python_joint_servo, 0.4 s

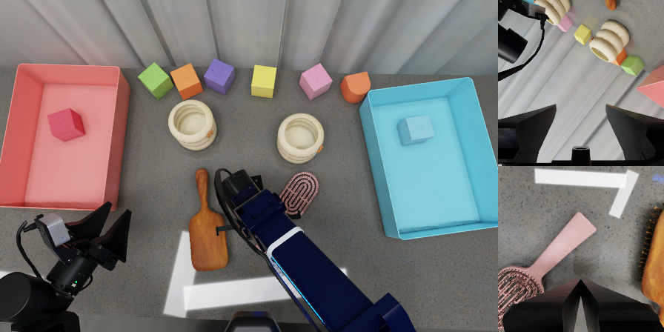R joints 35 133 91 -49 3 26, 336 -3 66, -2 -1 -100, -17 98 0, 0. L joints 23 91 18 56 50 -25, 350 253 230, 86 -46 -21, 25 75 -61, 69. Camera 308 6 855, 20 2 -98, 2 -100 -2
right.servo_j([0.617, 2.325, 1.590, -0.852, 0.056, 0.453])
right.gripper.move(0.000)
left.servo_j([0.394, 1.588, 0.307, 0.986, 0.865, -0.432])
left.gripper.move(0.069)

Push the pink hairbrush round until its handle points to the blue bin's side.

right.servo_j([0.615, 2.349, 1.580, -0.823, 0.059, 0.452])
left.gripper.move(0.068)
